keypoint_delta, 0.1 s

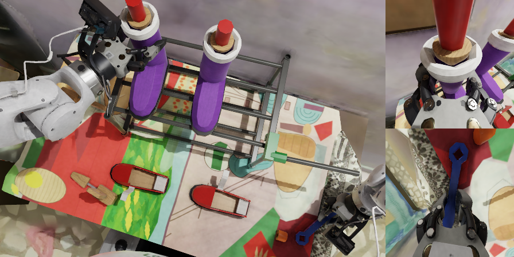R 380 937 -52, -32 88 -34, -72 1 70, 21. L -89 584 336, 68 16 71, 73 -5 -68, 67. Camera 960, 0 98 22, 100 0 0

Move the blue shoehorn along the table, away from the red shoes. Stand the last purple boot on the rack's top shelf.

R498505500483501514513500486 L511498496473499526533495471
